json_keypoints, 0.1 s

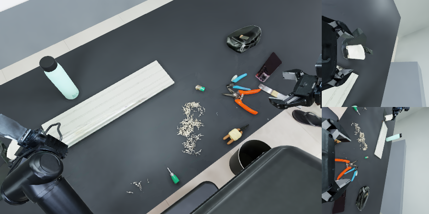R 255 -442 200, 77 29 -57, 36 -93 0, 107. L 561 339 127, 51 53 -67, 59 -79 -17, 95. Camera 171 64 821, 34 -23 -91, -57 -82 0
{"right": {"points": [163.1, -476.6, 268.7, 232.3, -382.5, 199.7, 277.7, -500.7, 200.3]}, "left": {"points": [500.1, 275.3, 207.8, 595.5, 293.7, 116.8, 527.4, 384.6, 136.8]}}

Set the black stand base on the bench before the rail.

{"left": {"points": [500.3, 276.8, 208.2, 595.6, 296.3, 117.5, 527.8, 386.5, 138.2]}}
